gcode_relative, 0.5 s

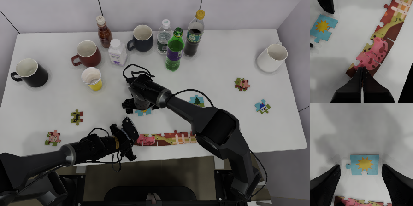R 284 26 23, 3 3 -100, 16 -99 -2, 73. L 163 60 14, 26 -46 -85, -85 -53 2, 0. Camera -3 -2 848, 35 -3 -94, -2 -100 2

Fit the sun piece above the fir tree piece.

T1 G91 G1 X-0.8 Y-0.1 Z-10.8 A-1.1 B1.2 C0.0 S73.5
T2 G91 G1 X-0.5 Y0.3 Z-0.8 A-0.2 B0.1 C0.2 S0.3
